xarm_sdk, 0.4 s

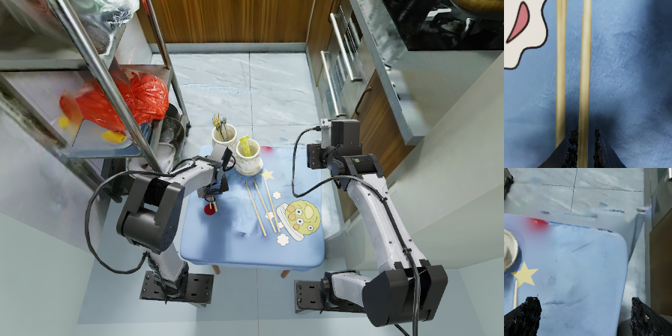R 367 -171 223, 68 11 -72, 16 -99 0, 59. L 319 165 14, 23 12 -97, 34 -94 -4, 14. Camera -102 19 869, 52 1 -85, 5 -100 2
right.set_servo_cartesian([366.9, -170.7, 222.7, 179.9, -43.8, 9.4])
right.set_gripper_position(535)
left.set_servo_cartesian([319.4, 165.1, 14.3, -177.8, -15.0, 19.1])
left.set_gripper_position(125)

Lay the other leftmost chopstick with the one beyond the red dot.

right.set_servo_cartesian([367.0, -170.6, 222.7, 179.8, -43.8, 9.5])
right.set_gripper_position(542)
left.set_servo_cartesian([292.2, 178.5, 100.3, -178.6, -14.0, 18.6])
left.set_gripper_position(536)
